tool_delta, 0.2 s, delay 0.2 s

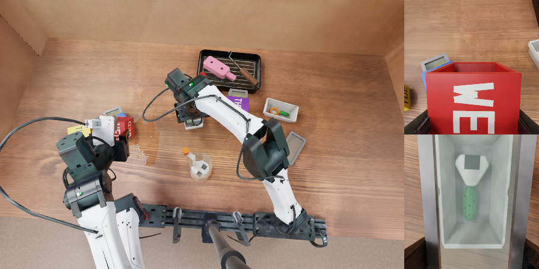R -23 762 377, -1 98 20, 97 -3 22, 70. L -242 641 253, 4 58 82, 100 0 -5, 55. Camera 858, 1 93 37, 100 -1 0

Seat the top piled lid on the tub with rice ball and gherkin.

R494501521499495498498 L500500500500500500459
